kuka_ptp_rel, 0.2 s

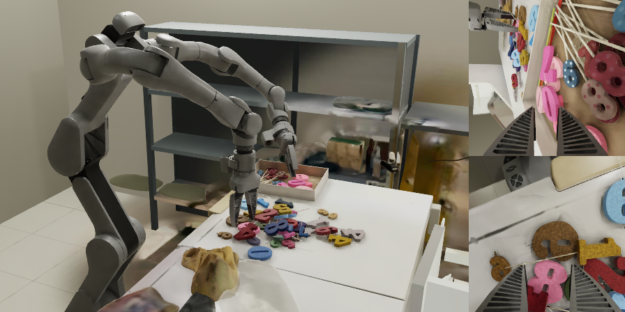R joints 56 -33 -135 -88 6 16 54, 506 -171 31, -1 0 -100, 45 89 -1, 71. L joints -25 65 114 -59 41 -49 33, 573 247 58, 43 -75 -50, -25 43 -87, 37. Camera 1018 -1670 832, -32 88 -34, 94 34 0

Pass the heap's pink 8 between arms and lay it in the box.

R: PTP_REL {A1 -0.18, A2 0.08, A3 -0.06, A4 0.19, A5 -0.08, A6 0.07, A7 -0.15}
R: GRIP(71.5)
L: GRIP(38.2)
